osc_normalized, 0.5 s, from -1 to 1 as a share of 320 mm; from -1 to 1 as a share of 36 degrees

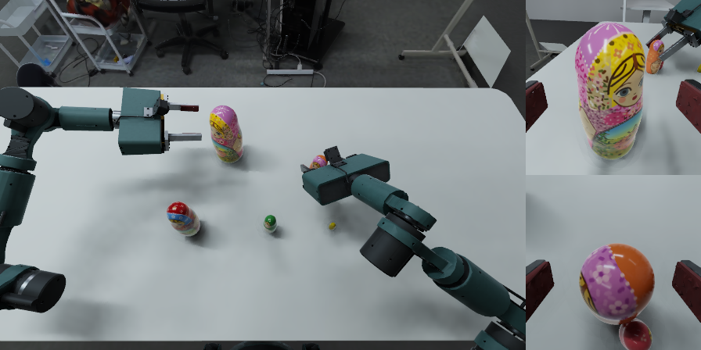R 662 -138 70, 69 27 -67, 36 -93 0, 72. L 724 153 149, 19 -95 -26, -98 -20 1, 77. Base. Head 0 62. Camera 352 0 589, 47 0 -88, 0 -100 0

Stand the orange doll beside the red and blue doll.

[0.006, 0.003, -0.008, 0.000, 0.000, 0.000, 1.00, 0.000, 0.000, 0.000, 0.000, 0.000, 0.000, -0.75, 0.000, 0.000, 0.000, 0.000, 0.000]
